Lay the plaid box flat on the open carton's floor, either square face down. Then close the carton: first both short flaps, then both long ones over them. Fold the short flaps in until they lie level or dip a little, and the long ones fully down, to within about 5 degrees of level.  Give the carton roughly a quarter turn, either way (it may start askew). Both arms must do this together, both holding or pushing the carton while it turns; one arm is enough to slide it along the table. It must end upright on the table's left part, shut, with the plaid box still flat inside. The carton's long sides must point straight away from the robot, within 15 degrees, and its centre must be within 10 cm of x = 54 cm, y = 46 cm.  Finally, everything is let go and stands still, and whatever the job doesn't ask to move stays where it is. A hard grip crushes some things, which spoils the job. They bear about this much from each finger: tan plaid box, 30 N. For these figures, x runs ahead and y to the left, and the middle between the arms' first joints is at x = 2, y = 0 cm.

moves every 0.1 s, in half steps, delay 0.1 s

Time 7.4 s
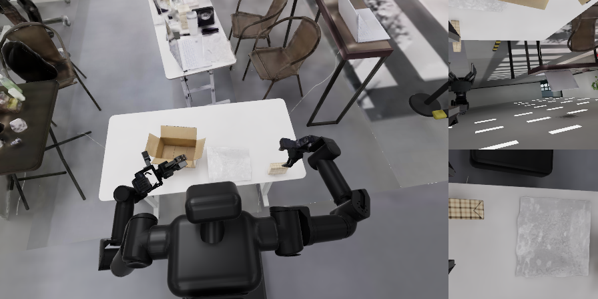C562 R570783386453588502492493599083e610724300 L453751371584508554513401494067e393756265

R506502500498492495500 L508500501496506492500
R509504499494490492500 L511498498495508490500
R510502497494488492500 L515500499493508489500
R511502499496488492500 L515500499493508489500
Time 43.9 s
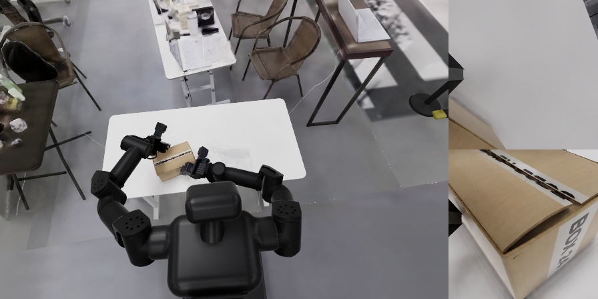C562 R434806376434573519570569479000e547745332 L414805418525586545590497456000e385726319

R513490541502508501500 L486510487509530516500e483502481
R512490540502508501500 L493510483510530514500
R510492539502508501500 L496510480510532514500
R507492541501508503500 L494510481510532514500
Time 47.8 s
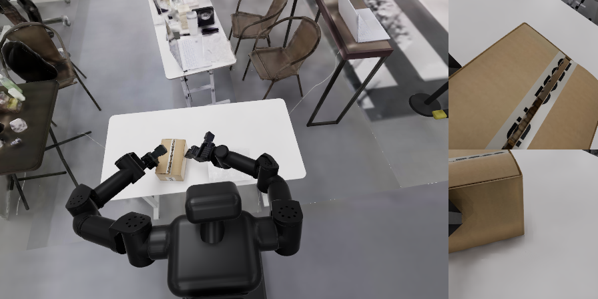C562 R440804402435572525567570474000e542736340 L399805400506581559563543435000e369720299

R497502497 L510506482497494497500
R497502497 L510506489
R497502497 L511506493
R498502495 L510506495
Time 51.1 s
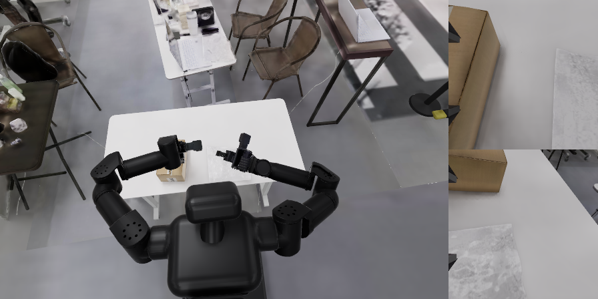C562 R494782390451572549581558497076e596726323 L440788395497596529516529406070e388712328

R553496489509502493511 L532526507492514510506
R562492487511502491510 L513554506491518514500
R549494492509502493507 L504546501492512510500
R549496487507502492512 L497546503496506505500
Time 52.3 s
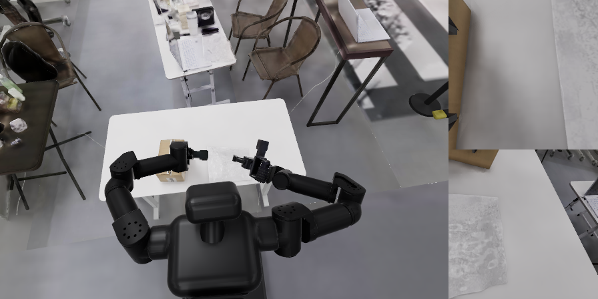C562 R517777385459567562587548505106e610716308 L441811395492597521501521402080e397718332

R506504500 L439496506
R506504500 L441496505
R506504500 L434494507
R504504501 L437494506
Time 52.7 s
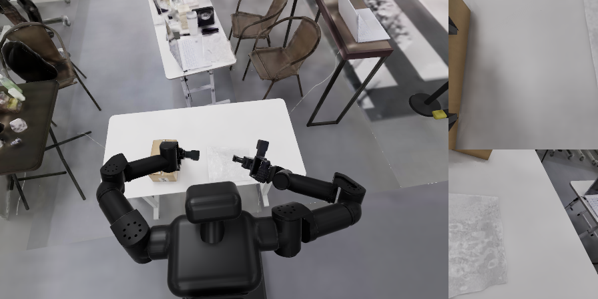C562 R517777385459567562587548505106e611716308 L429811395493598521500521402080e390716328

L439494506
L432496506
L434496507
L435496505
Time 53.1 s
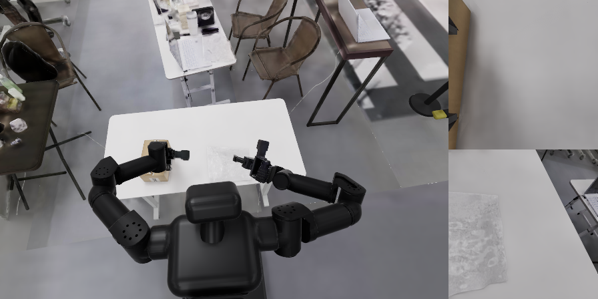C562 R518777385460568562588548505106e611716308 L417811395492598521500521402080e383714324

L430494505
L434494507
L438494508
L439496506
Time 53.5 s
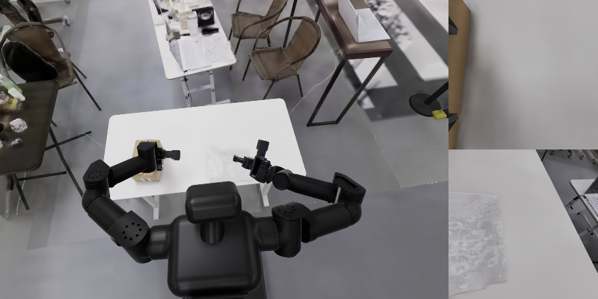C562 R517777385460568562588548505106e611716308 L404811395492597521501521402080e378712320

L435496505e483502477
L463496504e490506486
L473498503
L471498505
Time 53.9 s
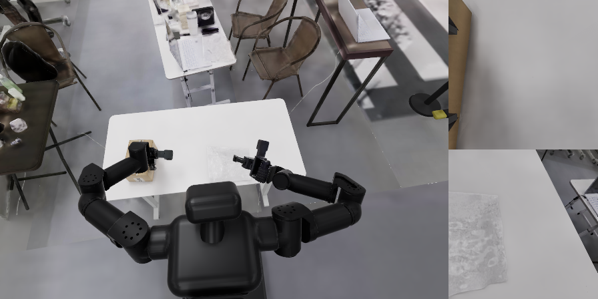C562 R517777385460568562588548504106e610716308 L394810396492597521500521402080e375712316

L465496505
L472496503
L478496503
L480498504
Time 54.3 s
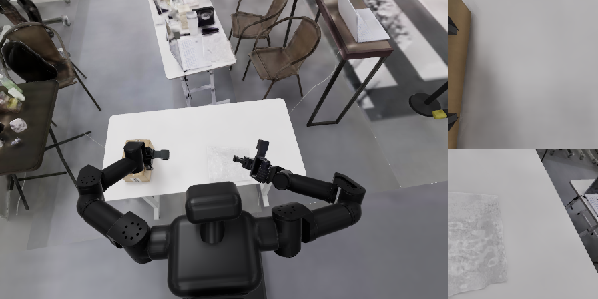C562 R517777385460568562588548504106e610716308 L390811396492597521500521402080e374712315

L480498504
L480496504
L480496504
L484496503
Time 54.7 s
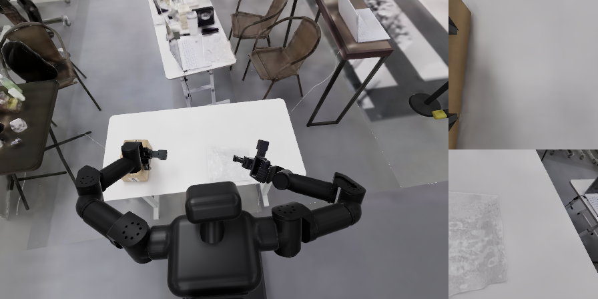C562 R517777385460568562588548504106e610716308 L387811396492597521501521402080e374711314

L490496503
L494496504
L496496505
L496496505
L497496503
L497496503
L499498504
hold
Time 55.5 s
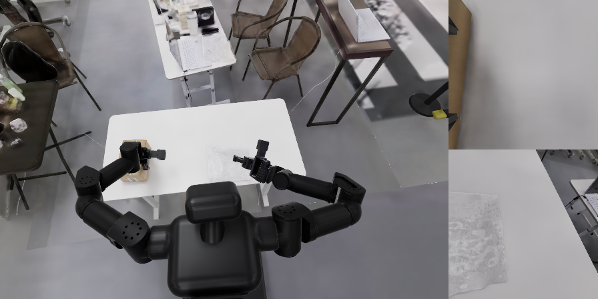C562 R517777385460568562588548504106e610716308 L385810396492597521501521402080e374711314

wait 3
L523484502
L544468501504500501500
L541434493510502501510
L519410481515502501510
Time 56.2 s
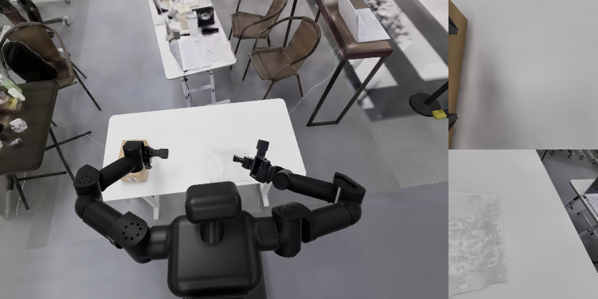C562 R517777385460568562588548504106e610716308 L389807397491597522501522403080e373710314

L505396480519500500515
L509396480519502500510
L512396479519502500515
L510398478519500500511
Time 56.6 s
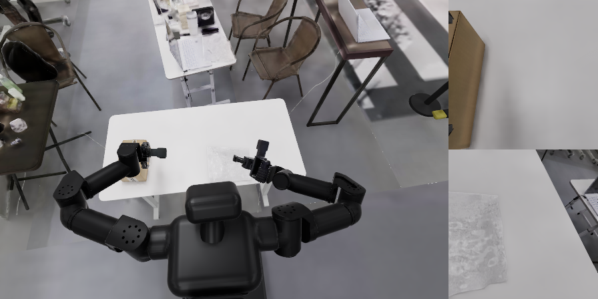C562 R517777385460568562588548504106e610716308 L391785392490593535500536407098e365702303

L506438487511500499507
L504480495
hold
hold
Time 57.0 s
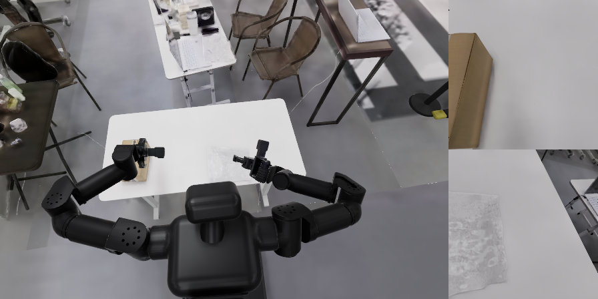C562 R517777385460568562588548504106e610716308 L392775390490590542500542409107e362699297

hold
hold
hold
hold
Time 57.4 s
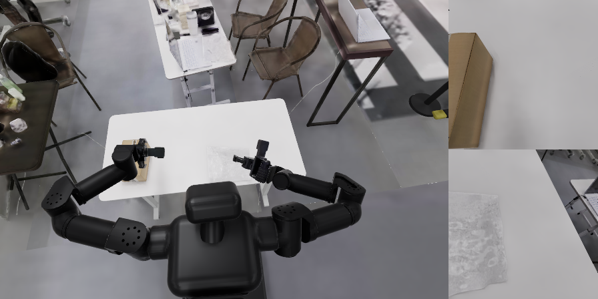C562 R517777385460568562588548504106e610716308 L392775390490590541500542409107e362699297

hold
hold
hold
hold
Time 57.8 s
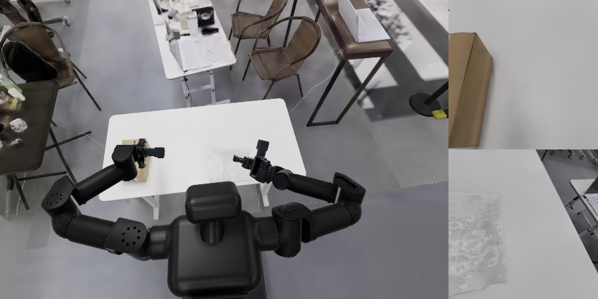C562 R517777385460568562588548504106e610716308 L392775390490590541500542409107e362699297

hold
hold
hold
hold
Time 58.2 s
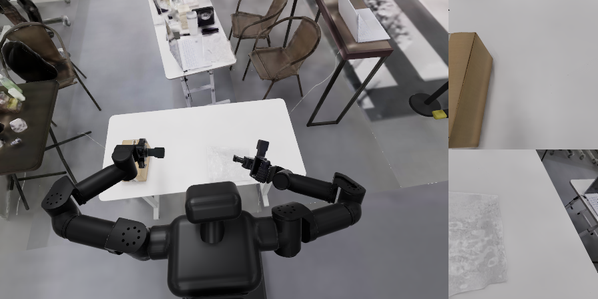C562 R517777385460568562588548504106e610716308 L392775390490590541500542409107e362699297

done
